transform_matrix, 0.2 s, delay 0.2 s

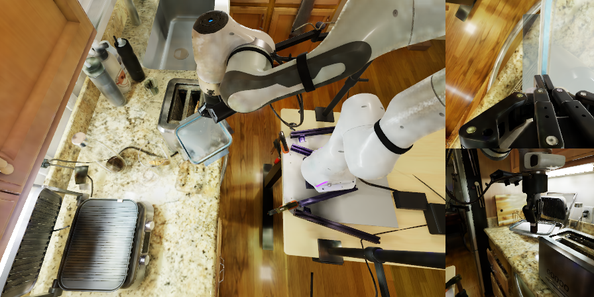R 425 -82 249, -2 0 -100, 81 58 -2, 4. Camera 380 305 859, 3 -40 -91, -100 -8 0
matrix: -0.580 0.814 -0.025 0.425 0.815 0.580 -0.003 -0.082 0.012 -0.022 -1.000 0.249; gripper: 0.004

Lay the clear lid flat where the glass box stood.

matrix: -0.341 0.940 0.003 0.404 0.940 0.341 -0.003 -0.005 -0.003 0.002 -1.000 0.248; gripper: 0.000
